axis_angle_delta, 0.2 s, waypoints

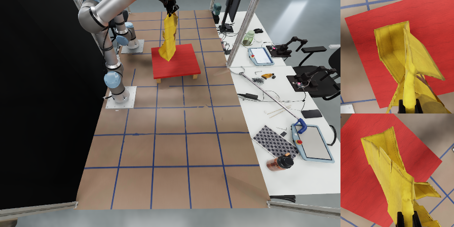R 446 -91 534, -10 31 -94, -71 65 29, 12. L 439 92 519, -3 -17 -99, 99 -14 0, 12. Camera 468 -1109 985, -3 50 -87, 100 0 -3

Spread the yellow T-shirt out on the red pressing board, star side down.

right position: -2.1 -1.5 2.8; rotation: -0.10 -0.31 0.95 27.1; gripper: 0.0
left position: -3.2 1.4 3.7; rotation: 0.07 -0.01 1.00 8.1; gripper: 0.0
